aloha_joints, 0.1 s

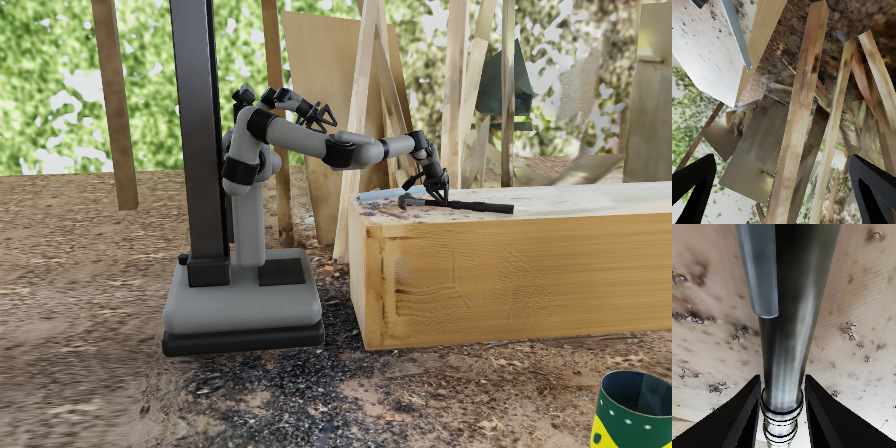R joints -72 22 -55 -70 -42 -26 -73, 606 -75 439, 37 -10 -92, 42 90 8, 29. L joints 46 69 127 -141 28 -38 -85, 278 251 622, 79 -5 -61, -30 84 -45, 89. Camera 10 -1809 1018, 13 93 -34, 99 -14 0
[0.802, 1.210, 2.217, -2.460, 0.491, -0.662, -1.478, 0.99, -1.249, 0.389, -0.957, -1.222, -0.726, -0.451, -1.280, 0.32]

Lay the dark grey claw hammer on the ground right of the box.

[0.802, 1.210, 2.217, -2.460, 0.491, -0.662, -1.478, 0.99, -1.306, 0.427, -0.940, -1.262, -0.651, -0.464, -1.330, 0.00]
